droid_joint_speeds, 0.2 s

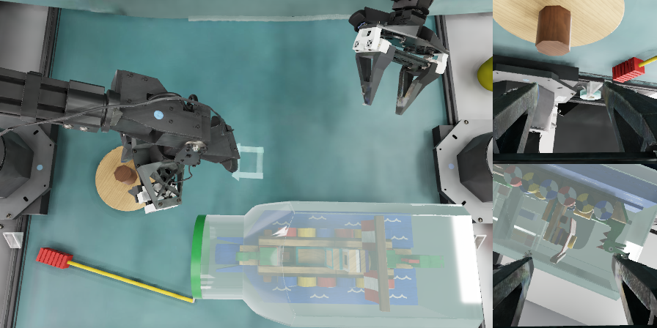R joints -54 10 32 45 99 10, 90 -225 157, -89 23 -40, -7 -92 -39, 60. L joints 0 17 13 -8 98 -16, -28 189 119, -13 61 -78, -96 -28 -5, 47. Camera -126 4 667, 21 -1 -98, 1 -100 1

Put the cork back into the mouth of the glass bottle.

[0.00, 0.00, 0.00, 0.00, 0.00, 0.00, 0.08, 0.38, 0.31, -0.08, -0.06, 0.02, 0.20, 0.27]
